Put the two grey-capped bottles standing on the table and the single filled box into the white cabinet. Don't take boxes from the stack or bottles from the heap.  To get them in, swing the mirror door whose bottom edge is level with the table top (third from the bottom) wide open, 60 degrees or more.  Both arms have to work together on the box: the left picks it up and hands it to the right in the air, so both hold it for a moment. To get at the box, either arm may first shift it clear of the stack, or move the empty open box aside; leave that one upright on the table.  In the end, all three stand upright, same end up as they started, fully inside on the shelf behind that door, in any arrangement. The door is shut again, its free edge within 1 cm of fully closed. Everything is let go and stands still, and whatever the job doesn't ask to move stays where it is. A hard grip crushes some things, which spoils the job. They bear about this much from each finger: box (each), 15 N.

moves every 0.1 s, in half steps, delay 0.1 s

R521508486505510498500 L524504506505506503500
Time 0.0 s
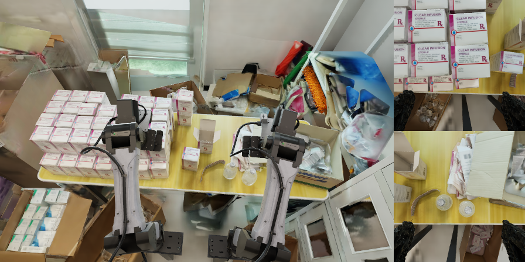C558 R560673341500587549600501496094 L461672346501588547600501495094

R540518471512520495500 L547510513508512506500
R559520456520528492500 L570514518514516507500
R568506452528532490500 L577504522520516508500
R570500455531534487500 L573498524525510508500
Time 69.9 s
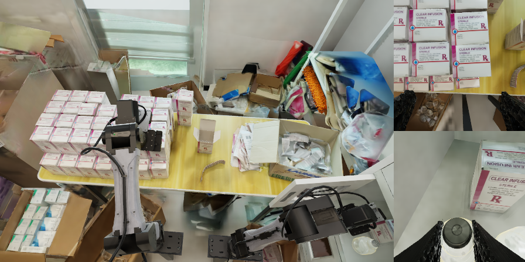C558 R673732298583552518523497403032 L461673346500588547600502496092

R513504509505504494490
R512506508505502496490
R508506506
R506506505
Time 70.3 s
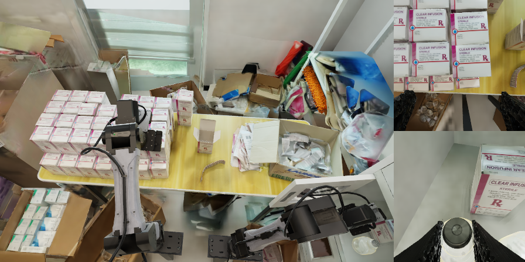C558 R675732298585550519523498403032 L461673346500588547600502496092

R504506509
R504506509
R504506509
R502506505
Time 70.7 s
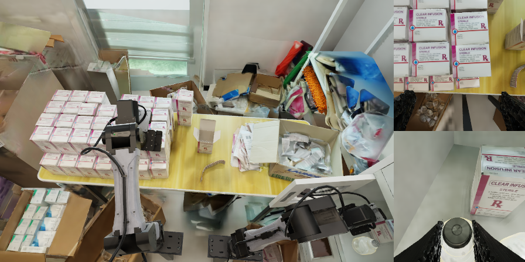C558 R675732298585549519523498403032 L461673346500588547600502496092

R502506505
R500506504
R500506504
R498506504
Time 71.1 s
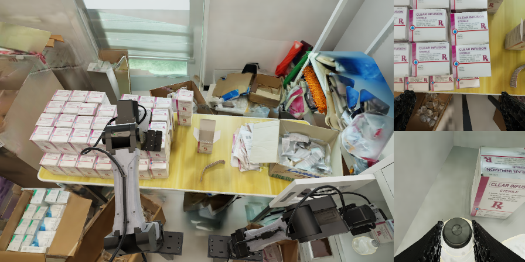C558 R676732298586548519522499402032 L461673346500588547600502496092

R496506503
R496506503
R496506503
R497506501
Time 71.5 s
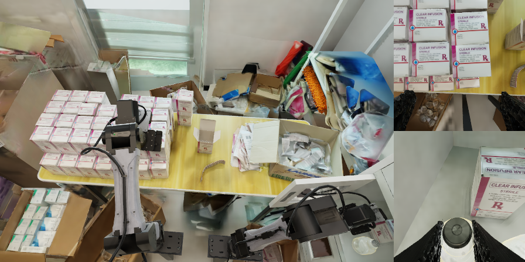C558 R676732298586548518521499402032 L461673346500588547600502496092

R497506501
R497506501
R497504501
R497506501
R497504501
R497504501
R497506501
R497504501
R497504501
R497504501
R497504501
R497504501499500502523
R497504501499500502523
R497504501499500502520
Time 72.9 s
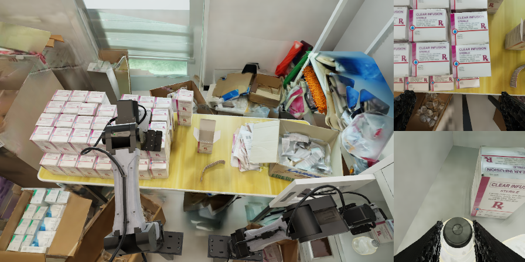C558 R675733298585550518522499402043 L461673346500588547600502496092

R504488497
R505482498502502492500
R505482498502502492500
R505482498504502493500
R487470495502500492500
R466456492503500490500
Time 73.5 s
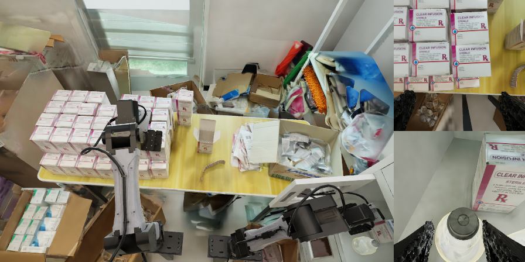C558 R675735298584552518522499402054 L461673346500588547600502496092

R444442487503500490500
R435424487504500488500
R433416490504498488500
R429424493502498492500
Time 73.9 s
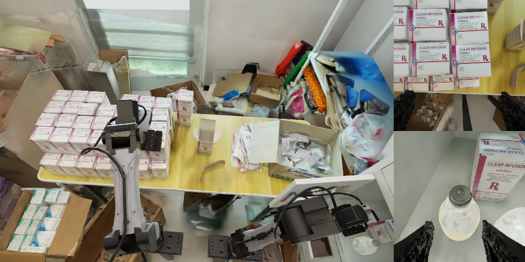C558 R666730296585550518522499402054 L461673346500588547600502496092

R421444495500496500500
R414458496499496506500
R412464495497494510460
R411468494496494512460
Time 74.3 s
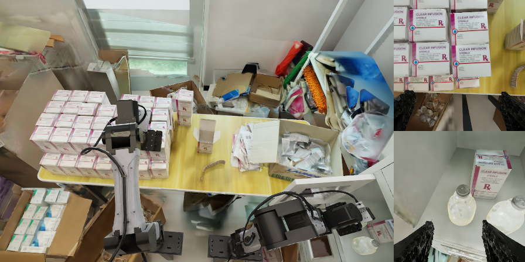C558 R655720296585548520523499403044 L461673346500588547600502496092

R408474495495494513465
R403480497494492515485
R401484496494492517500
R402486494493492519500
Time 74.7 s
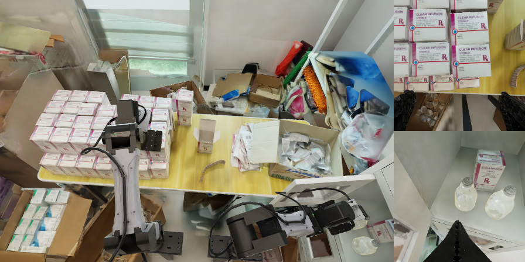C558 R642712296584550522525499403000 L461673346500588547600502496092

R402488494493492519500
R400492493492492520500
R399494491492494520500
R399492491492494520500
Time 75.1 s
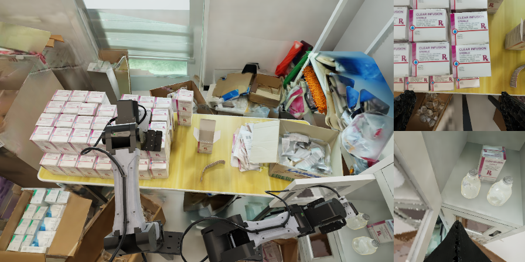C558 R629706296580554524529499404000 L461673346500588547600502496092

R402486490493494519500
R404478489492496516500
R408468486493498514500
R409464485494500512500
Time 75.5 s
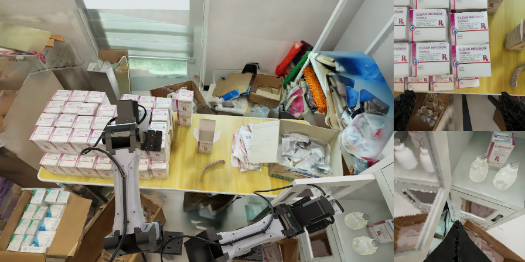C558 R615704297574561528535499406000 L461673346500588547600502496092

R409468485493500514500
R406472485493502514500
R407474493493502514500
R410476496494502512500
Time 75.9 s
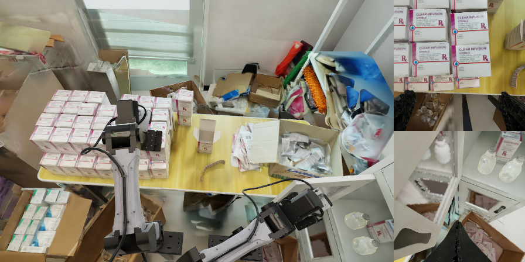C558 R601697299570565531541500409000 L461673346500588547600502496092

R417476500493504510500
R423478501494508508500
R436480507493514505500
R450480510494520504500
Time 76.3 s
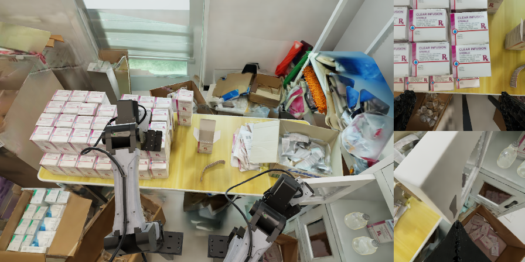C558 R585693306562568539552501415000 L461673346500588547600502496092

R478482520495534497500
R501480530499542493500
R524474537502550488500
R536468543506550485500
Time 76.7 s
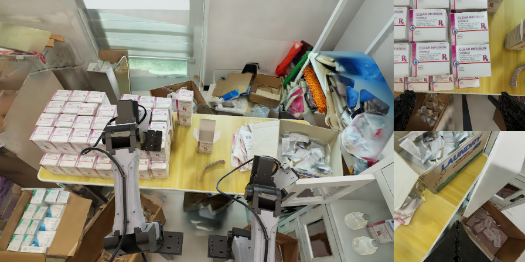C558 R578692316561572533549498413000 L461673346500588547600502496092

R557462529508552480500
R573458515510552476500
R588454487512550472500
R599448470511548470500
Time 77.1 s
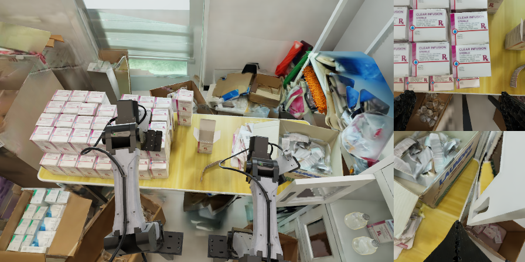C558 R584692324570569518530495405000 L461673346500588547600502496092

R593452447509540469500
R582454437507534470500
R565462421503524472500
R551470405499518475500
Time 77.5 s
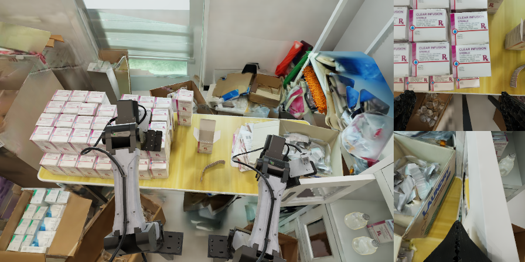C558 R596688319579562507510499400000 L461673346500588547600502496092

R544476397497514476500
R541478399494510477500
R542484405493508478500
R540486413492504480500
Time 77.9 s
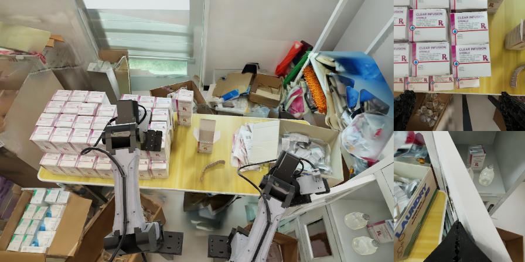C558 R603685304584554501501501400000 L461673346500588547600502496092

R543488421495500479500
R547488427495496479500
R552488434495492479500
R556484443496490478500
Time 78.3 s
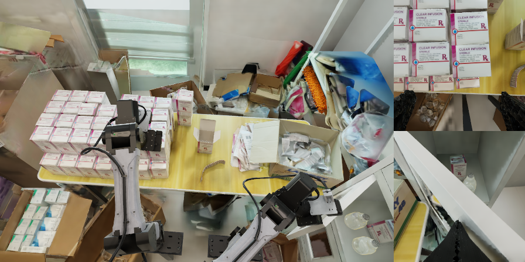C558 R610686288588548495495500400000 L461673346500588547600502496092

R561480452495486475500
R564476459496484473500
R570472464497482471500
R576472467498482470500
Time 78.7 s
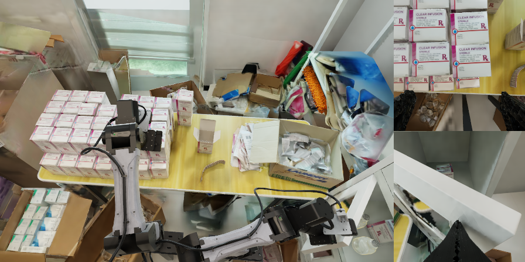C558 R618687276590542493493499400000 L461673346500588547600502496092

R582472472498484470500
R584470473498486470500
R586464477497486467500
R585460474497490467500
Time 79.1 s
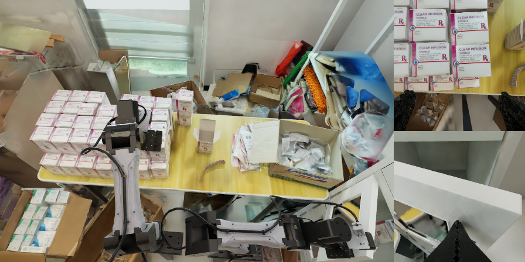C558 R631689269593537495495500400000 L461673346500588547600502496092

R585464479496492469500
R577458481496494469500
R560454484495496470500
R553444485495498470500
